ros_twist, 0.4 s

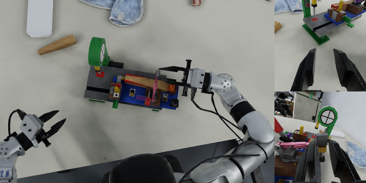R 313 -116 165, 37 93 1, 89 -36 29, 18. L 265 202 110, 47 -80 -36, -86 -52 2, 28. Camera 81 8 926, 25 -5 -97, -21 -98 0

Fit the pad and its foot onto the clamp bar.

right_twist: {linear: {x: 0.002, y: -0.002, z: 0.000}, angular: {x: 0.00, y: 0.02, z: 0.00}}
right_gripper: {position: 0.000}
left_twist: {linear: {x: 0.000, y: 0.000, z: 0.000}, angular: {x: 0.00, y: 0.00, z: 0.00}}
left_gripper: {position: 0.029}
